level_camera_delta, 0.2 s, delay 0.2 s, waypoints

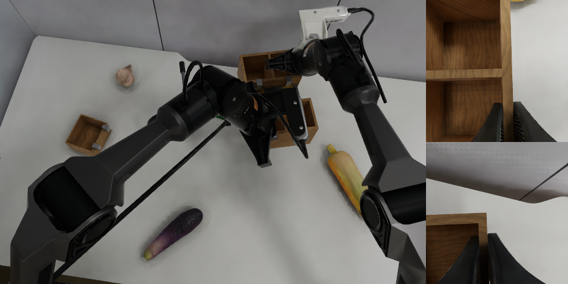R 182 701 460, -8 86 50, 99 1 13, 5. L 114 688 282, 47 88 4, 13 -2 -99, 6. Camera 865, 0 93 36, 100 0 0

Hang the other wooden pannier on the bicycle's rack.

R499500500500500500495 L499508505499500501494
